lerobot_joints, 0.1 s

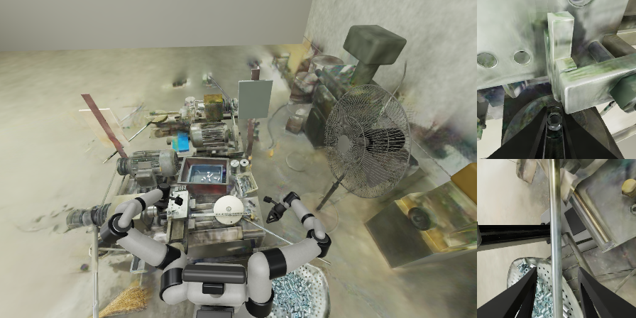R joints -59 58 -66 -83 34 38 -84, 372 -251 188, -37 58 -73, 68 -36 -63, 41. L joints 24 142 35 -122 33 29 -75, 394 383 241, -27 30 -91, -96 -13 24, 14. Camera -114 -61 1286, 66 0 -75, 2 -100 2
{"right_j1.pos": -58.7, "right_j2.pos": 58.4, "right_j3.pos": -65.8, "right_j4.pos": -82.8, "right_j5.pos": 33.8, "right_j6.pos": 38.0, "right_j7.pos": -83.6, "right_grip.pos": 46, "left_j1.pos": 24.3, "left_j2.pos": 141.7, "left_j3.pos": 34.7, "left_j4.pos": -121.5, "left_j5.pos": 33.4, "left_j6.pos": 28.6, "left_j7.pos": -75.3, "left_grip.pos": 16}

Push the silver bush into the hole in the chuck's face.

{"right_j1.pos": -58.7, "right_j2.pos": 58.4, "right_j3.pos": -65.8, "right_j4.pos": -82.8, "right_j5.pos": 33.8, "right_j6.pos": 38.0, "right_j7.pos": -83.6, "right_grip.pos": 47, "left_j1.pos": 24.4, "left_j2.pos": 141.7, "left_j3.pos": 34.7, "left_j4.pos": -121.5, "left_j5.pos": 33.3, "left_j6.pos": 28.6, "left_j7.pos": -75.4, "left_grip.pos": 0}
